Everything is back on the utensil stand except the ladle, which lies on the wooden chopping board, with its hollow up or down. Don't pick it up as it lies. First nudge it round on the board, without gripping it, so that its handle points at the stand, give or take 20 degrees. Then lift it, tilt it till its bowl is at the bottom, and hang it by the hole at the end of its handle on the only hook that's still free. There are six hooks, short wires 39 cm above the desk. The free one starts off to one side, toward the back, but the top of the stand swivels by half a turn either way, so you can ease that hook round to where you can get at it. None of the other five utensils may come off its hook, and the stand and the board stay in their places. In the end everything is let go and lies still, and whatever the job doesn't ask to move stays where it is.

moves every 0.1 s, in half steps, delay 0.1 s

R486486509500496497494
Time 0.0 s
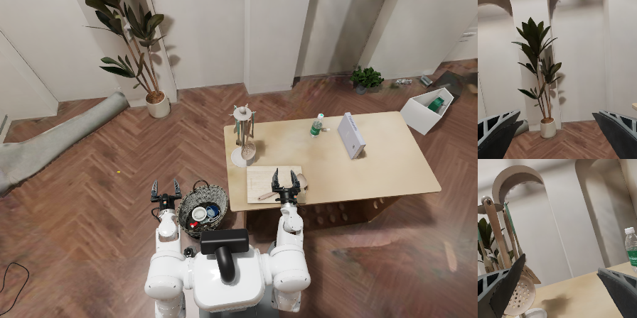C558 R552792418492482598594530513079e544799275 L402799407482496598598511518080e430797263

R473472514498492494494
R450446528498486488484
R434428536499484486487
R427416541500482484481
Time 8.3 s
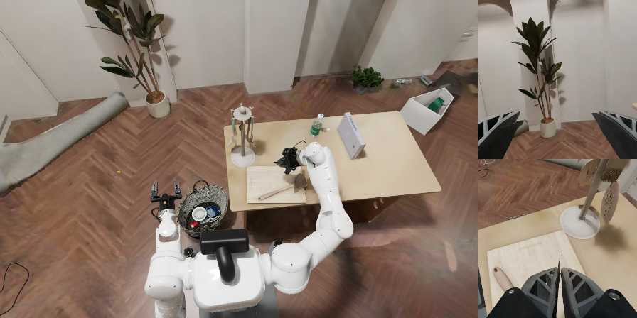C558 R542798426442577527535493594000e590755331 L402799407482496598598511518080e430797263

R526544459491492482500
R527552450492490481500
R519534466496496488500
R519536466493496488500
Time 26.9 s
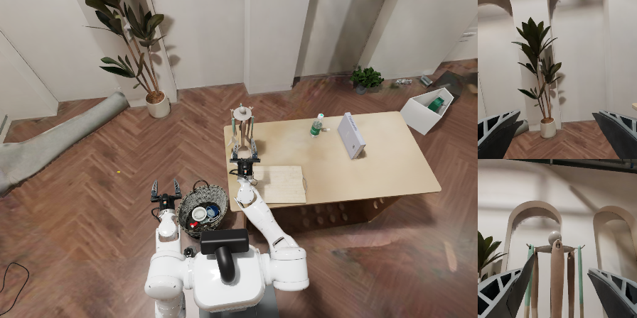C558 R503756439498452588600502503059e548795316 L402799407482496598598511518080e430797263

R504502499
R504502499
R503502500
R504504502
R503502500
hold
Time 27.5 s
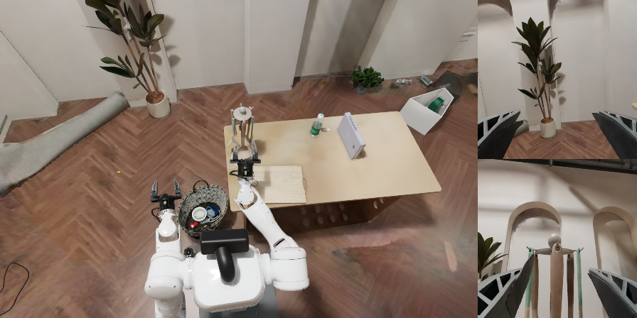C558 R503756439498452588600501502060e548795315 L402799407482496598598511518080e430797263

hold
hold
hold
hold
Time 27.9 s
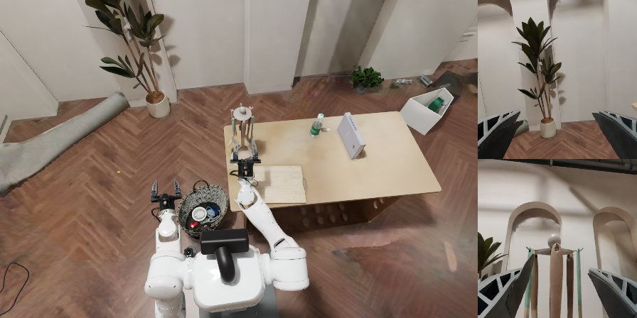C558 R503756439498452587600501502060e548795315 L402799407482496598598511518080e430797263

hold
hold
hold
hold
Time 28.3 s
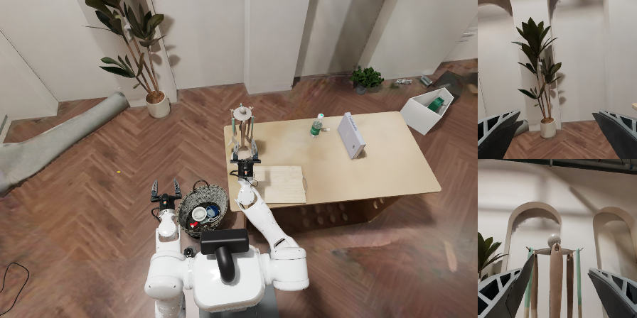C558 R503756439498452588600501502060e548795315 L402799407482496598598511518080e430797263

hold
hold
hold
hold
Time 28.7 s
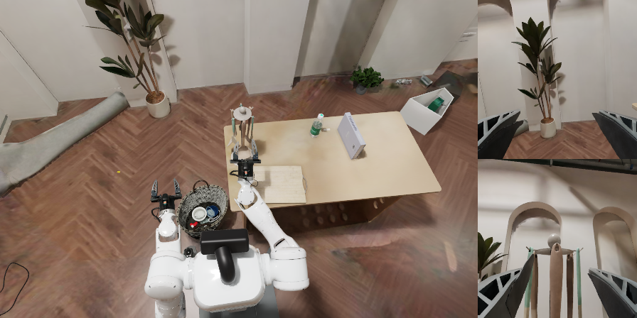C558 R503756439498452588600501502060e548795315 L402799407482496598598511518080e430797263

done
